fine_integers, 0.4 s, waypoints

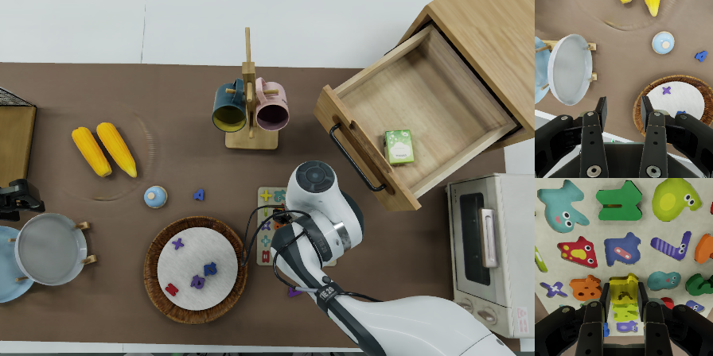R 473 -95 23, -26 1 -97, -4 -100 0, 32. L 497 408 352, -10 1 -99, 35 -94 -4, 40. Camera 481 -15 859, 15 0 -99, 1 -100 0
47348,-9518,2301,-31053,667,4104,3236,49662,40836,35187,-30641,-5575,1555,3959

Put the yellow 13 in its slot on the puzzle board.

47361,-9550,2234,-31075,691,4084,4735,49659,40832,35190,-30644,-5573,1558,4028
